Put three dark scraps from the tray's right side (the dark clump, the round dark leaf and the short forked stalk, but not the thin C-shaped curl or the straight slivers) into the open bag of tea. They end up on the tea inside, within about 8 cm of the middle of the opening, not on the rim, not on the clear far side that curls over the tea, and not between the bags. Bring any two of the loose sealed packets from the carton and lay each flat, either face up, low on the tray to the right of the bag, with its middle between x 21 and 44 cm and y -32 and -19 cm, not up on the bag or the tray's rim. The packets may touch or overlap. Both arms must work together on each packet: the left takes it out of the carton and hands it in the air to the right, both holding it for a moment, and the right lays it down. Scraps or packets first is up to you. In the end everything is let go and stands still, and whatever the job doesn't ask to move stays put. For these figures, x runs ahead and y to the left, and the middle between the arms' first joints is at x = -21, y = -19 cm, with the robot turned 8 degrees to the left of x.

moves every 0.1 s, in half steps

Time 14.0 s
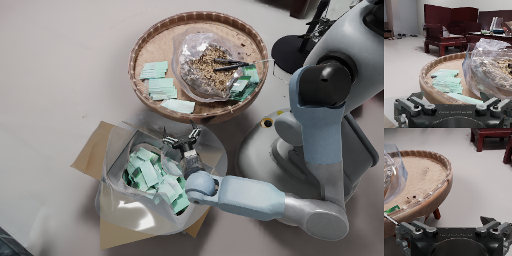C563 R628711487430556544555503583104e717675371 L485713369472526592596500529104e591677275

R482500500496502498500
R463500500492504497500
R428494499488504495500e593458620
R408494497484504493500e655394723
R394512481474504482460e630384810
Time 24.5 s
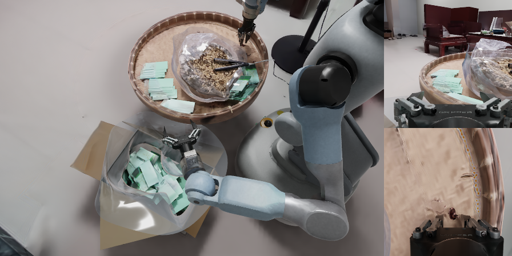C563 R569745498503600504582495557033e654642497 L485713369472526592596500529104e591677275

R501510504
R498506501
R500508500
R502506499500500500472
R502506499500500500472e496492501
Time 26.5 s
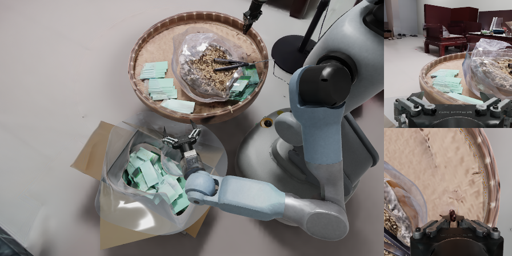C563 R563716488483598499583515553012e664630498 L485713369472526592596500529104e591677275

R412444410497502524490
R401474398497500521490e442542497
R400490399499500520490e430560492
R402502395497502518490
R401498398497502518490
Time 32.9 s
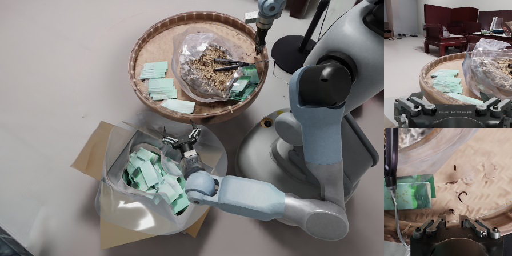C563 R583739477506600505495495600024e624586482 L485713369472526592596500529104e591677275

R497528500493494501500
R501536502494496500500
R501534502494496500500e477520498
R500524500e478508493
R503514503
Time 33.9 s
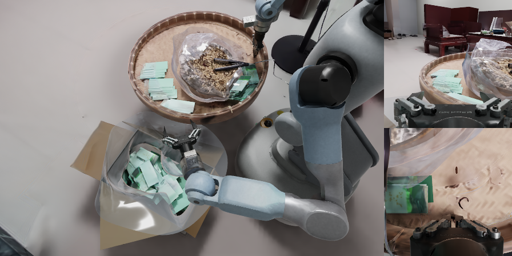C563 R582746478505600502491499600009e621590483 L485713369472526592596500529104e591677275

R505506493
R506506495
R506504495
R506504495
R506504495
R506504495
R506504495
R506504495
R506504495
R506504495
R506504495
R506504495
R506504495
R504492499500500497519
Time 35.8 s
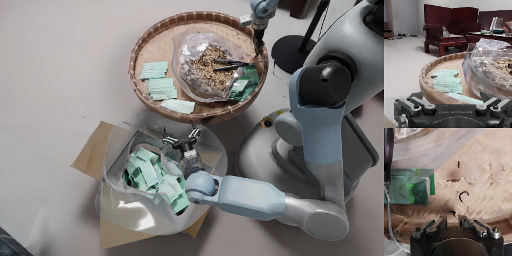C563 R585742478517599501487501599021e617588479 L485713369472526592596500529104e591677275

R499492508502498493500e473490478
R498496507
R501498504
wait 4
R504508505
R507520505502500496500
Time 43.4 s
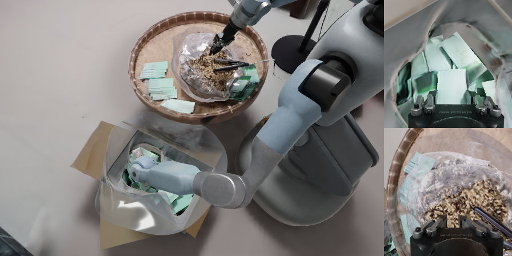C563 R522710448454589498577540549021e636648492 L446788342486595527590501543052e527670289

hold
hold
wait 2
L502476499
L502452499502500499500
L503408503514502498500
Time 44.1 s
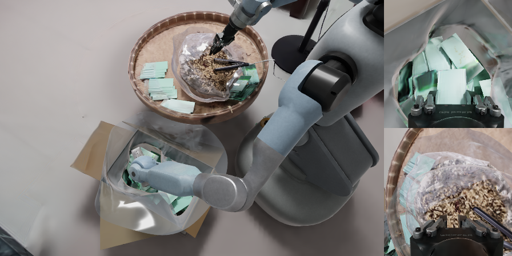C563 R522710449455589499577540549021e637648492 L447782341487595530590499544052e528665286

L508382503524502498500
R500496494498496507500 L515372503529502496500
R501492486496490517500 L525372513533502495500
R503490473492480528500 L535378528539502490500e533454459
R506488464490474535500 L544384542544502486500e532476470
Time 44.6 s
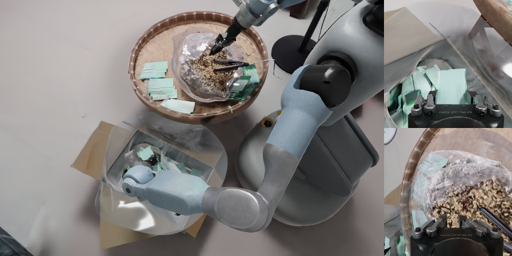C563 R521708446442581490564553555021e647651493 L454750346494581558589478540052e535652274

R509488461489472539500e597546493 L549396550544504486500
R509486458489470539500e593548486 L550402558545502485500
R512488458487472537500 L553404562547502484500
R509484461487472540500 L555404567547502484500
R508488464487472540540 L560408573547504484500
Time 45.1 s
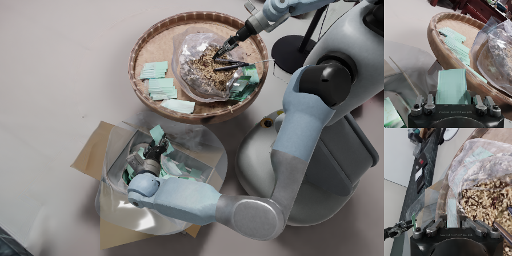C563 R523702435422552464522576561026e667660490 L468726362506551586584451523052e543656270

R508492467487474537540 L564410577545506485500
R508494469489474536540 L569418580541506483500
R508494469487472537528 L576424585538506483500e524522500
R506496471489472539517 L581430588535508486500e520520501
R505496469489474539508 L585438590534510487500
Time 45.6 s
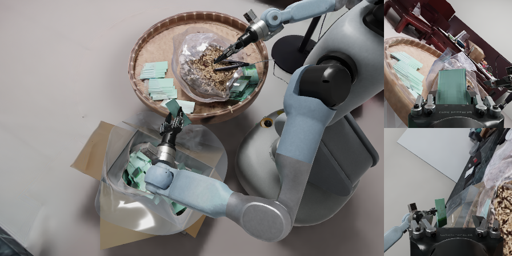C563 R525697425422517439476581553077e671666487 L487707382515516597576435499052e550663271

R504494470489474536500 L587440592532510485500
R503494473489474536500 L585438593531510487500
R500494479492478533500e454542477 L584438591531510487500
R500500482492482528500e455542475 L584440591531510487500e511542525
R497496490491488521500 L573448579528508489500e508538525
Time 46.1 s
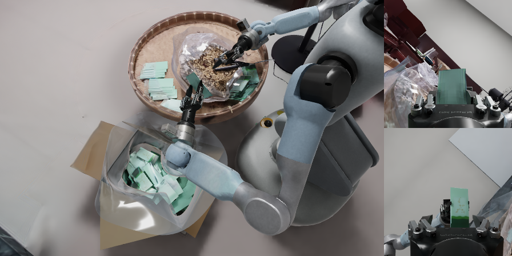C563 R527694417436489424443573537078e662675482 L507693404522488597566429476052e555674276

R495500494496492514500 L566454567523508490500
R496500498498496507500 L546464547518506493500
L533472535513504497500
L513484518507500499500
L504490507
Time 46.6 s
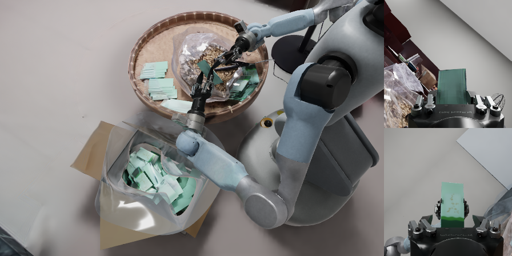C563 R526694417439485422439571535078e658676481 L516688413524476594562429466052e557680280

L500492503
L500492503
L500494500
L498496501
hold
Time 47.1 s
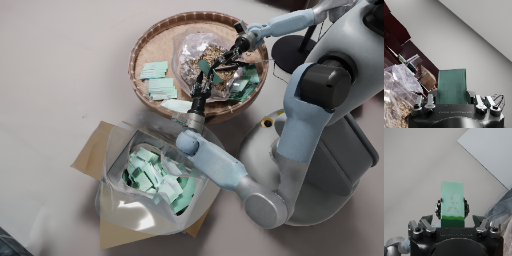C563 R526694417439485422438571535078e658677481 L516687413524476594562429465052e557680280

hold
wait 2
R491502484
R481504466
R478506456501498502500
R479506457
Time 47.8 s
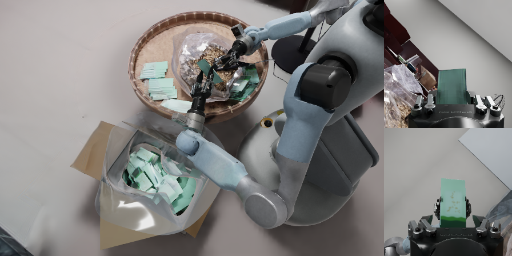C563 R523694410440485422437570534078e655678479 L516687413524475594562430465052e557680280

R480504470
R482502476
R491502487499500498468
R498502494499500498468e502510490
R501506502502500499477e506510492
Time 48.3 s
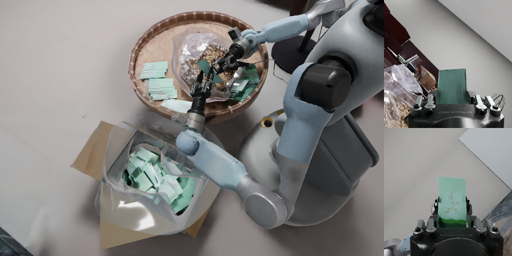C563 R520694407440485421437570534053e651680478 L516687413525475594562430465052e557680280

R500502500500500500493
R502502499500500500494
R502502499500500500494
R502502499500500500504
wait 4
L499500498500500500516
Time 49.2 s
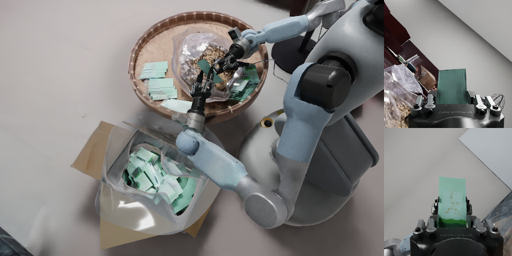C563 R520694406440485421437570534052e652681477 L516687413524475594562430465054e557680280

L499500498500500500516
L500500500500500500513
hold
hold
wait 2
R510498518501508492500 L493508474
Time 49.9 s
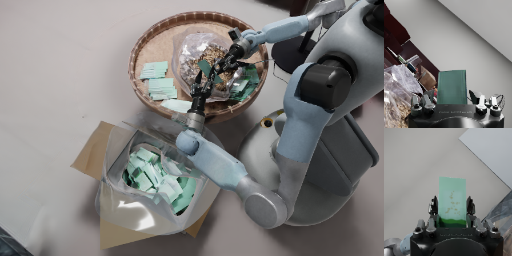C563 R520694407439486422439571535052e654680477 L516687412525475594562430465068e557680280

R522496534501514483500 L487514448
R541492557501524473500 L461534420490494501500
R552486566500530466500 L442546402483490502500
R561484571500532463500 L419556403471480506500
R561480568500532463500e619456498 L406562412461474507500
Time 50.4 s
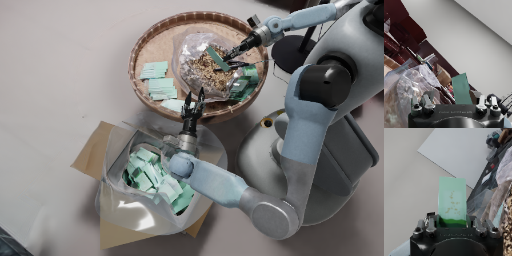C563 R530694425420508441473584547052e679671482 L502696392515489598566427482068e559670272

R556482568501532462500e603456494 L404560416458472507500
R550484570503532463500 L404562419460472508500
R541488575503532463500 L407566422457474508500
R535496578503534463500 L408568426457474508500
R526496586504534465500 L417572437455474509500
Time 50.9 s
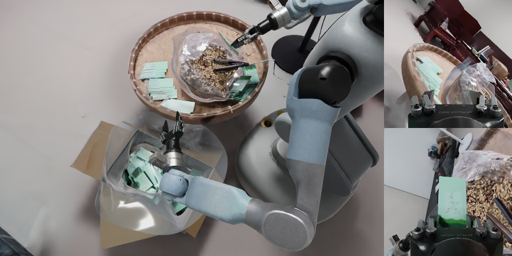C563 R542695446414540468521585548052e696659482 L478714373489528595570434527068e561660266

R522500587504534462500 L423578445453476506500e484460487
R513504592504534462500 L435578461453480506500e470458489
R507504591503534463500 L441584469453482506500
R497510595503534463500e442514521 L452590478453482504500
R491514597504534462500e422522522 L454592484453484504500
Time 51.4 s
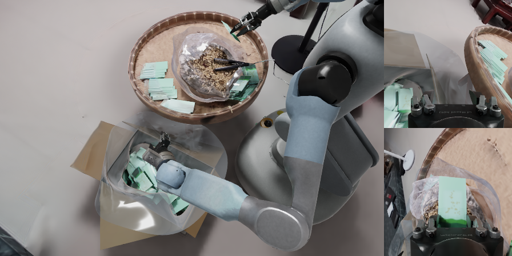C563 R545700469429570494564568536052e688656487 L460738361469565570563459566068e554655266

R487518601501536462500 L455598494453486504500e423484521
R484518604501536462500 L453606498453486504500e402482534
R484524604501536462500 L457618500453488501500
R484526601501536462500 L459624504456488498500
R487534601503538461500 L462610511466490497500
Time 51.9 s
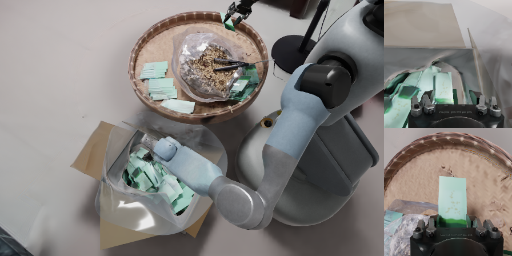C563 R543707494460591513591539512052e662656492 L449767360462586533553491584068e534658277

R487540598503538461500 L467592517475492498500e443554572
R491570582502536459500 L476570515483494499500e457536558
R496596572500538460500e387454497 L482548510489496499500
R504618547501532465500 L488524505
R505622530503524473500 L497508503
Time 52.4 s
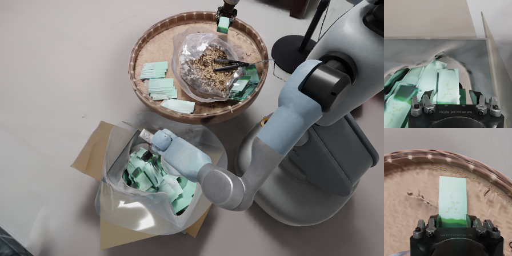C563 R540728509495598520599508485052e635650491 L444780362462590521550500587068e527667288

R508608509500518482500 Le477474501
R510590505500514487500 Le473468502
R505558506502508493500 L496498495
R504542502
R501520502
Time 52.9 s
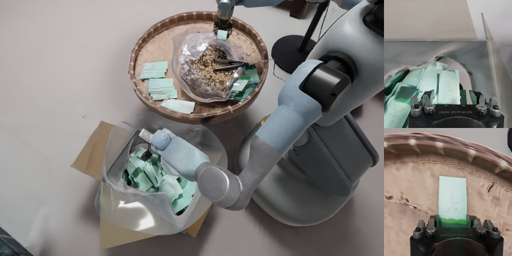C563 R541745509505598521597500478052e627656486 L444780362462590521550501587068e524664289

R501508502e498494501 Le487482500
Re498490504 Le487484500
R500496506
R498496504
hold
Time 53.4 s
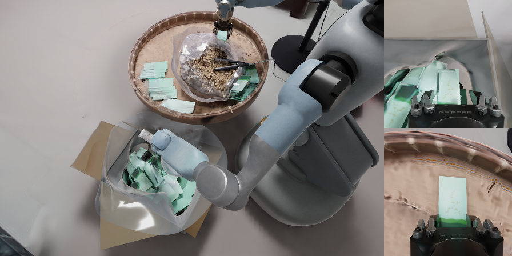C563 R541746509505598521597500478052e626655486 L444781362462590521550501587068e523663289

hold
hold
hold
hold
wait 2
R502500499500500500516 L491522505
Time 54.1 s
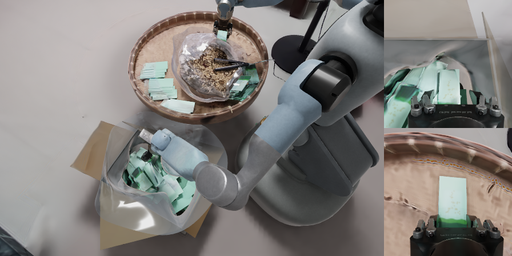C563 R541746510505598521597500477053e626655486 L444781362461590521550501587068e523663290

R502500499500500500516 L481542508
R500500500500500500513 L480558507
L475558505499496498500
R503480500 L480544504e489524536
R503456500500498503500 L487532503e487510527
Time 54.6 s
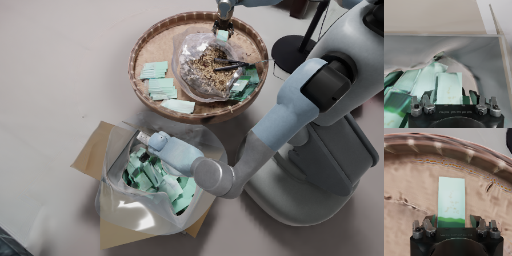C563 R542743509505598521597500477067e628654487 L439792365462590521549501587068e522672298

R504422499502496511500 L492516499500500500476
R509400495503496519500 L499508498500500500476
R508402488505494522500 L503504500500500500483
R508414485505494522500 L503502500500500500493
R505440485503494516500 L503504500500500500493e491490502
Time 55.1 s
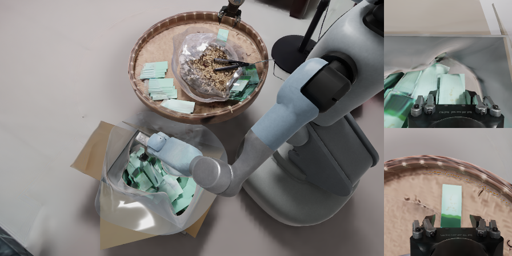C563 R544722509490596524597515480067e642648493 L438793365461590521548501587051e521672299

R502456490502496511500e533474514 L504504502500500500493e489488502
R500478494501498507500e516478510
R501490502
hold
hold
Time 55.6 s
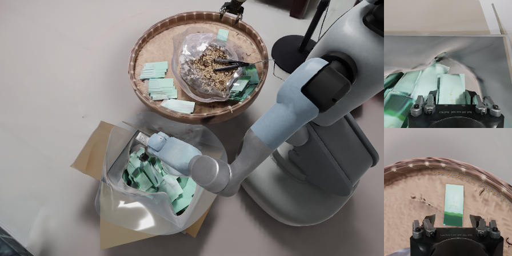C563 R545718508485596525596520482067e646645495 L438793365461590521549501587051e520671299

hold
hold
hold
hold
R501494486501492507500 L497496515
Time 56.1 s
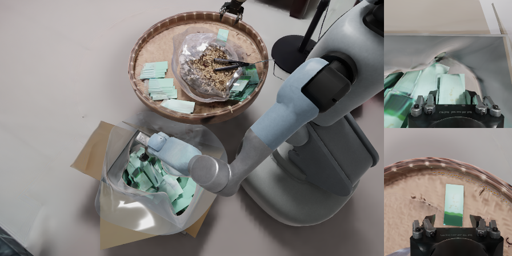C563 R544718507484596525596521483067e648645495 L438793365461590520549501587051e519670299

R499488472502484514500 L495490534
R501480446501474526500 L495462531
R500472426500466534500 L495432528507502499490
R504468415500462537500 L500398487514504504490
R502466414500462537500 L508386445518504508504
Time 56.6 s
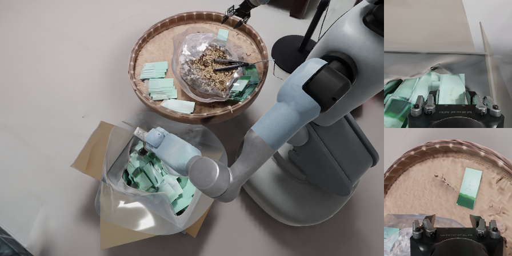C563 R543711493453586518588547507067e668647495 L438779366461588527549495587051e517658294

R505468414500462537500e601532474 L525384431519506507500
R505468414501462538500e599532468 L537382442524510506500
R505470414499464538500 L550382460531514505500
R506470415499464535500 L564390474534516503500
R505474420502464536500 L576406487536518498500
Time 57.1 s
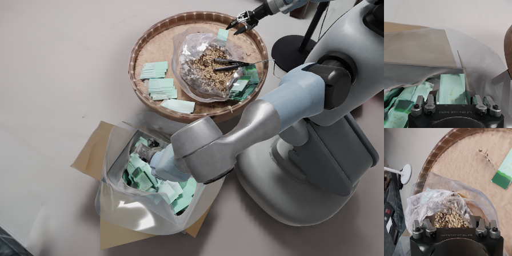C563 R543700472423563497559573534067e690651488 L449747358461573556557471577051e507610296

R502476419500464537500 L575410504541516499500
R499484419499464535500 L566406525547514499500
R496488422500464534500e523526478 L564406535548516501500
R491492426500464534511e507536481 L563406543548516501500
R487492430499466535511 L570410551547516499500
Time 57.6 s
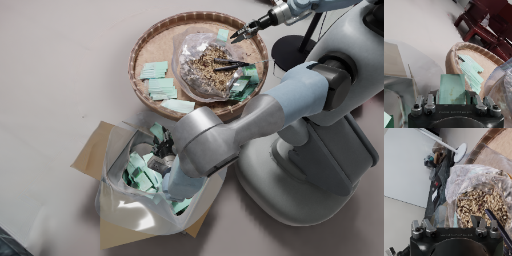C563 R540693451411533469515586548073e697656483 L468723366473542587565442548051e508605296

R483496431499466535508 L576414564547518499500
R480504428500464534500 L578418573546518498500
R474508430500466534500 L578426581543518498500
R471508433499466535500 L578430588540520497500
R465512435499466535500 L581432594538520499500
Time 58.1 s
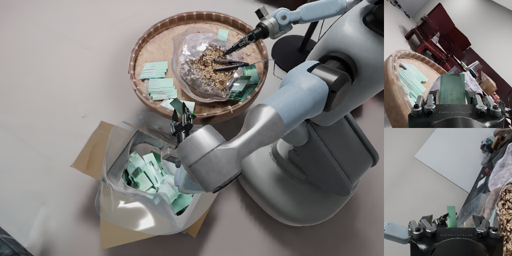C563 R535691430420503439468583546078e683668482 L490704385490506599568428512051e510614291

R462518440500468534500 L579434595538518499500
R461516449501472528500e402556481 L581434597537518497500
R462516456501474526500e407548477 L581434597537520497500
R471512472500482518500 L567440585533516498500
R479514484502490511500 L554446572528514499500
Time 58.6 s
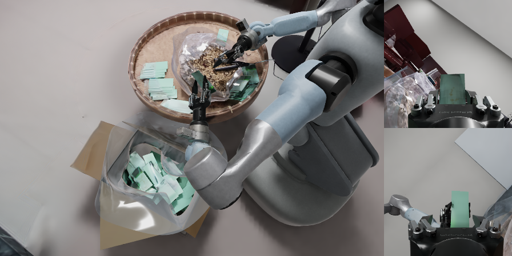C563 R527692417438486423440571535078e662679479 L510690407506477597565427478051e513632287

R488510495501496504500 L540460553521510500500
R493506498 L524470537517506501500
L510484518508502501500
L498492507
L494496502e506504495
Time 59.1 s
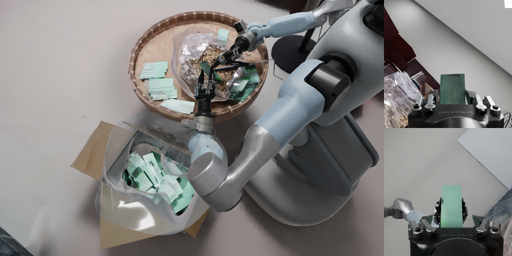C563 R526693417439485422438571535078e659680478 L516686413510468594563429469051e514640287

L497496503e506504495
hold
hold
hold
hold
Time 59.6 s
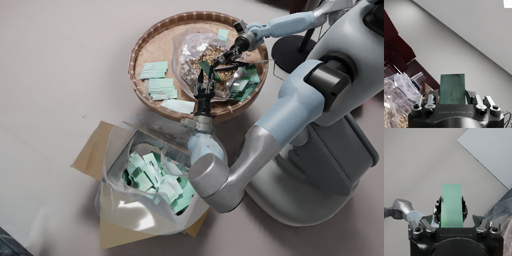C563 R526693417439485422438571535078e659680478 L515686413510468594564429469051e515641286

hold
hold
R493500482
R483502465501500502500
R478500456
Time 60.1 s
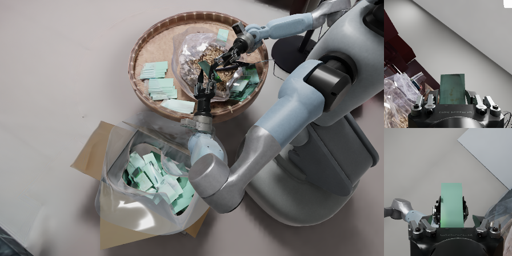C563 R524693413439485422438570535078e657681477 L515686413510468594564429469051e515641286

R479502457
R480500467
R485498473501500502500
R491500487501500502467
R496502495501502502467e501510492
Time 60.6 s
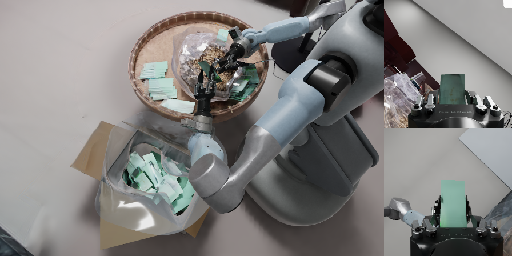C563 R520693406440486421437570535061e653683475 L515685413510468594564429469051e515641286

R498502501500502500475e503508492
R500500500499500498492
R500500500500500500493
R500500500500500500493
R500498500500500500493
L497500500500500500490
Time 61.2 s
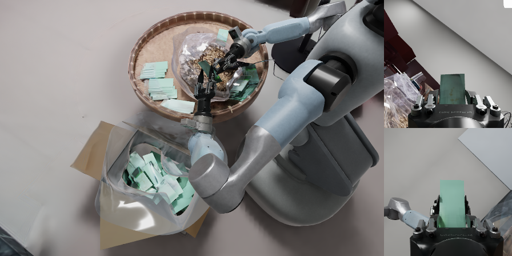C563 R520693406440486422438570535051e654684475 L515685413510468594564429469051e515641286

L497500500500500500504
hold
hold
L500500500500500500520
L500500500500500500520
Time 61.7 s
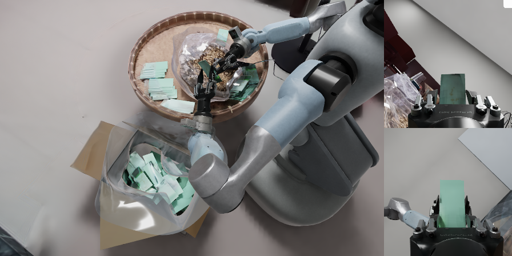C563 R520693406440486422438570535051e654684475 L515685413510468594563429469061e515641286

L500500500500500500515
hold
hold
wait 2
R510500515499508493504 L497508479
R520500530500514484500 L496516456
